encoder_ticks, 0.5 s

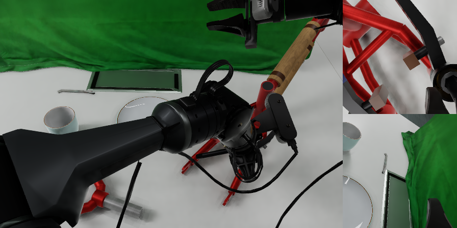R joints 5 126 -127 67 71 -117, 503 -54 305, 27 90 -35, 81 -1 59, 34. L joints -53 120 -98 -3 41 35, 318 -131 111, 30 -43 -85, -96 -14 -26, 34. Camera 33 40 536, 67 -3 -75, 0 -100 3
2110,3487,607,2809,2854,721,34,1439,3408,933,2019,2519,2445,34

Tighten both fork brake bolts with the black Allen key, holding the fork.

2110,3487,607,2809,2854,721,34,1441,3408,930,2018,2520,2447,0
